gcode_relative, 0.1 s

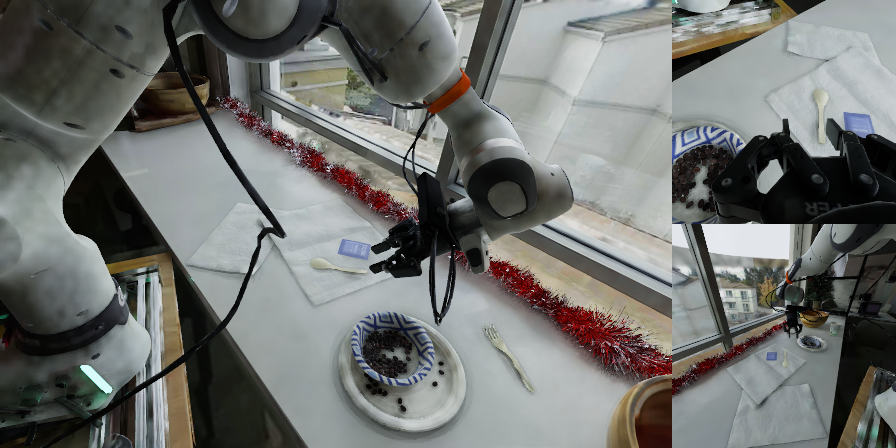R 500 -20 109, -60 46 -65, 53 84 11, 49. Camera 179 -427 558, 38 71 -59, 90 -42 8

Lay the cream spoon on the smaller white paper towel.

G91 G1 X2.0 Y10.6 Z-7.2 A0.3 B1.9 C-1.7 S50.0
